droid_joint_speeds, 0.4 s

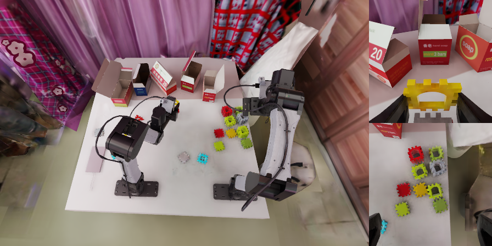R joints -12 78 98 -84 -5 -11, 278 -272 294, 44 1 -90, 2 -100 0, 98. L joints -20 103 31 58 0 0, 422 79 99, 91 -33 -24, -34 -94 0, 50. Camera -140 3 944, 47 1 -88, 4 -100 0

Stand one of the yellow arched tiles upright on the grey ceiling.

[0.00, 0.00, 0.00, 0.00, 0.00, 0.00, 0.00, 0.00, 0.01, 0.00, -0.07, 0.01, 0.00, 0.53]
